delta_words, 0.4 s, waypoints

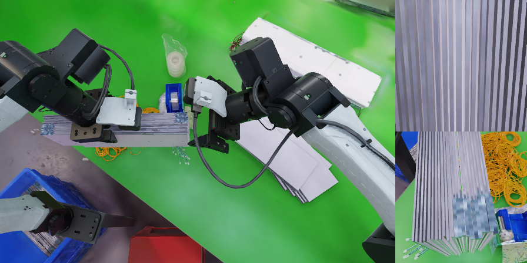R -4 505 204, -76 65 1, 5 3 100, 98. L -186 534 197, 23 97 -1, 1 -1 -100, 47. Camera 734, 0 94 34, 100 0 0

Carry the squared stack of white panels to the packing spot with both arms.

R right 6 up 20 near 1 tipaway 2 cw 1 tipleft 1 open 1 L tipaway 0 close 45
